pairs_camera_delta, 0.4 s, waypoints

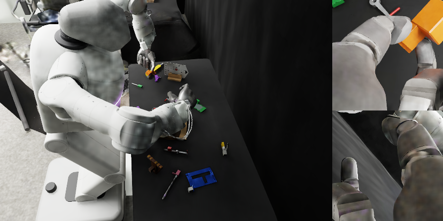R 47 -87 1156, -32 -19 93, -90 37 -24, 43, tips -50 -70 199, -47 -122 200, -24 -78 97, -5 -82 91, 16 -87 80. L -88 -233 1486, 28 86 -43, -60 51 62, 12, tips -41 85 192, -42 106 194, -25 77 99, -5 79 94, 14 83 85. Camera 1058, 0 -69 -73

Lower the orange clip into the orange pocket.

R: position x=-2 y=+9 z=+10 rotation rx=+3.7 ry=+2.8 rz=-3.2 grip=+2 thumb thumb_x=+0 thumb_y=-1 thumb_z=+0 index index_x=+0 index_y=+1 index_z=+0 | L: position x=+13 y=+5 z=-18 rotation rx=-4.4 ry=+0.1 rz=-4.6 grip=-12 thumb thumb_x=+0 thumb_y=+0 thumb_z=+0 index index_x=+0 index_y=+0 index_z=+0
